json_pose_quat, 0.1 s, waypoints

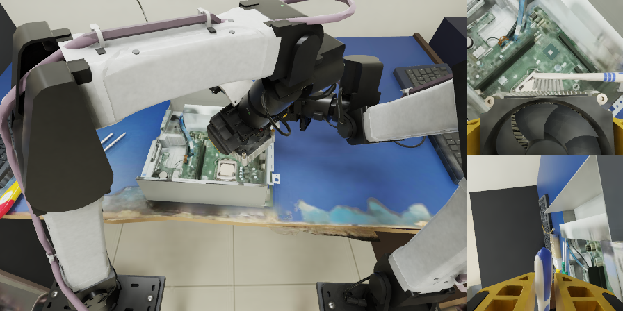R 387 -64 152, 47 85 -22, -18 -15 -97, 12. L 272 7 176, 41 29 -87, 68 -72 8, 82. Camera -84 1 551, 61 3 -79, 4 -100 -1
{"right": {"position": [0.387, -0.064, 0.152], "rotation": [0.611, -0.747, 0.226, -0.131], "gripper": 0.012}, "left": {"position": [0.272, 0.007, 0.176], "rotation": [0.060, -0.894, -0.366, -0.251], "gripper": 0.082}}

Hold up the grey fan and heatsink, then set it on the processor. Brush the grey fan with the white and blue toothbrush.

{"right": {"position": [0.379, -0.056, 0.162], "rotation": [0.613, -0.745, 0.221, -0.143], "gripper": 0.000}, "left": {"position": [0.272, 0.009, 0.176], "rotation": [0.070, -0.894, -0.364, -0.252], "gripper": 0.041}}
